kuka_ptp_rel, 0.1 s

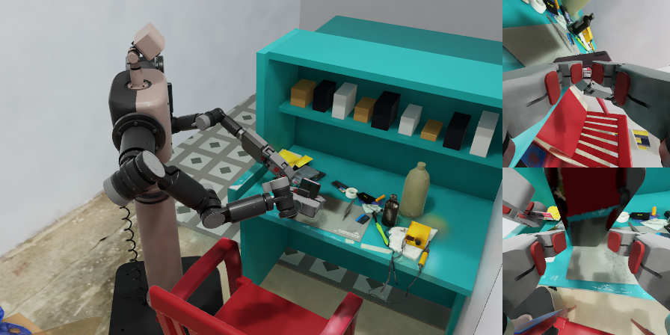R joints -54 103 -94 59 45 -63 125, 600 -45 96, 36 80 -48, 85 -49 -18, 64. L joints -88 -102 137 -108 7 47 -62, 549 -4 156, 64 -67 -38, -9 -56 83, 14. Camera 173 -1554 1294, 11 82 -56, 99 -14 0

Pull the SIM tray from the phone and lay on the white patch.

R: GRIP(14.3)
L: PTP_REL {A1 1.63, A2 1.56, A3 0.86, A4 0.35, A5 3.07, A6 -0.68, A7 5.33}
L: GRIP(13.3)
